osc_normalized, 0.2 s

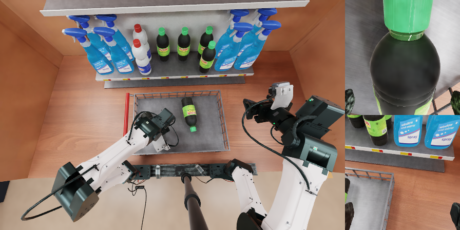R 269 -291 313, 81 12 -58, 15 -99 0, 93. L 199 127 104, 22 12 -97, -47 88 1, 88. Camera 64 27 792, 30 1 -95, -2 -100 -1

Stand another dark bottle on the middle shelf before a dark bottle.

[0.000, 0.000, 0.000, 0.000, 0.000, 0.000, -1.00, 0.016, 0.013, -0.089, 0.000, 0.000, 0.000, -0.88]
